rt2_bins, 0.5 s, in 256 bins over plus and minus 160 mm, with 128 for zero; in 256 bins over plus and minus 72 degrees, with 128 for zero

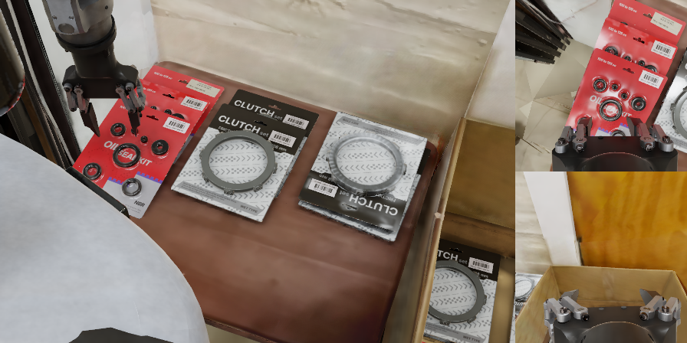R 417 -441 323, 76 32 -57, 39 -92 0, 90. L 307 259 73, 2 0 -100, 62 -78 1, 51. Camera -19 -247 731, 48 37 -80, 62 -79 0

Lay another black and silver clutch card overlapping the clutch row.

0 128 128 128 128 128 128 0 143 102 129 128 129 134 122
